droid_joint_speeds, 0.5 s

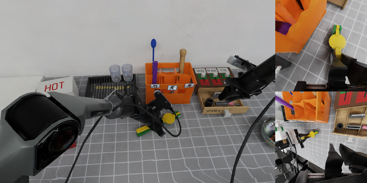R joints -9 106 -76 31 66 -24, 371 -255 139, 9 45 -89, 5 -89 -45, 24. L joints -38 123 -70 -43 19 60, 347 -32 20, 22 -45 -86, -90 -44 0, 15. Camera 11 35 589, 66 2 -75, 0 -100 -3

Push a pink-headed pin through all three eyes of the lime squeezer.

[-0.03, 0.26, -0.17, -0.38, -0.14, -0.11, 0.76, 0.00, 0.00, 0.00, 0.00, 0.00, 0.00, 1.00]
